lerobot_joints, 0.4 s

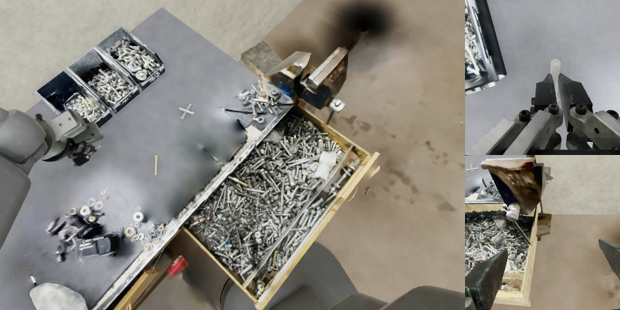R joints -125 40 110 93 41 -23 -74, 303 -570 227, 72 40 -57, 49 -87 -1, 88. L joints 133 59 -66 -63 -52 10 41, 672 313 54, 30 -8 -95, -95 -11 -29, 8. Camera 271 92 713, 29 -16 -94, -48 -88 0
{"right_j1.pos": -125.2, "right_j2.pos": 40.4, "right_j3.pos": 110.3, "right_j4.pos": 93.4, "right_j5.pos": 41.1, "right_j6.pos": -22.5, "right_j7.pos": -74.0, "right_grip.pos": 100, "left_j1.pos": 132.7, "left_j2.pos": 58.5, "left_j3.pos": -66.4, "left_j4.pos": -62.6, "left_j5.pos": -51.9, "left_j6.pos": 9.7, "left_j7.pos": 41.0, "left_grip.pos": 9}

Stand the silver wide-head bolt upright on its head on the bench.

{"right_j1.pos": -125.2, "right_j2.pos": 40.4, "right_j3.pos": 110.3, "right_j4.pos": 93.4, "right_j5.pos": 41.1, "right_j6.pos": -22.5, "right_j7.pos": -74.0, "right_grip.pos": 100, "left_j1.pos": 136.2, "left_j2.pos": 54.7, "left_j3.pos": -73.5, "left_j4.pos": -63.1, "left_j5.pos": -62.3, "left_j6.pos": 10.7, "left_j7.pos": 35.1, "left_grip.pos": 1}
